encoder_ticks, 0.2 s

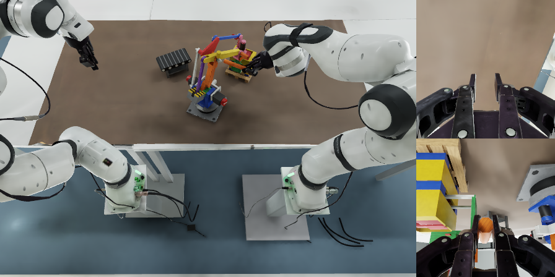R joints 25 -15 0 -149 68 152 84, 446 -141 140, 27 61 -74, -91 42 2, 19. L joints -37 -44 31 -136 19 97 65, 356 470 270, -2 -2 -100, -97 -22 2, 28. Camera -294 6 982, 42 2 -91, 1 -100 -2
2333,1878,2053,355,2826,3778,3000,19,1625,1545,2403,500,2265,3150,2789,28

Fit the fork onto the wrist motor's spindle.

2338,1865,2063,340,2834,3789,3003,0,1625,1545,2403,500,2265,3150,2789,28
